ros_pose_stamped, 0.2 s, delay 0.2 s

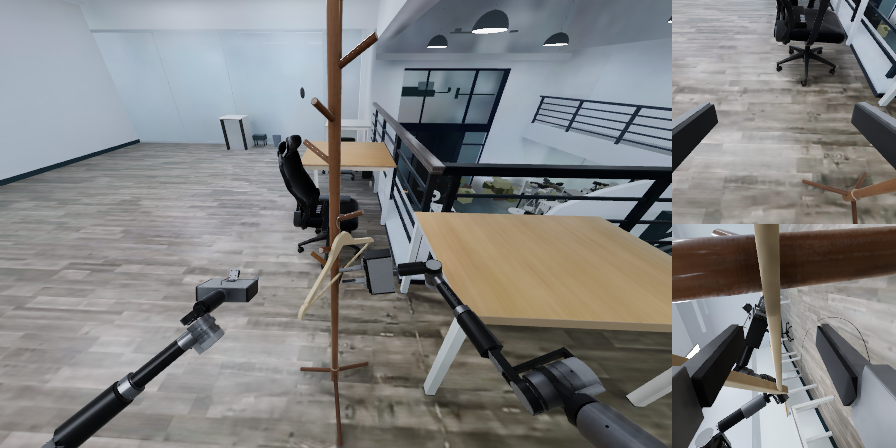R 699 -27 944, 5 98 -21, -11 -20 -97, 43. L 717 332 907, 87 0 -50, -1 -100 -1, 81. Base. Head 0 32. Camera 136 -1 1519, 84 1 -54, 1 -100 0
right_pose: {position: {x: 0.6988, y: -0.0268, z: 0.9442}, orientation: {x: -0.776, y: 0.059, z: 0.017, w: 0.628}}
right_gripper: {position: 0.0428}
left_pose: {position: {x: 0.7168, y: 0.3317, z: 0.9075}, orientation: {x: -0.865, y: 0.004, z: -0.501, w: 0.001}}
left_gripper: {position: 0.0814}
base: {forward: 0.0000, left: 0.0000, turn_left: 0.000}
head: {pan: 0.000, tilt: 0.559}

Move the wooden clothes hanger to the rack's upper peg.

right_pose: {position: {x: 0.7013, y: -0.0037, z: 0.9434}, orientation: {x: -0.776, y: 0.053, z: 0.015, w: 0.629}}
right_gripper: {position: 0.0000}
left_pose: {position: {x: 0.7168, y: 0.3319, z: 0.9075}, orientation: {x: -0.865, y: 0.005, z: -0.501, w: 0.001}}
left_gripper: {position: 0.0819}
head: {pan: 0.000, tilt: 0.560}
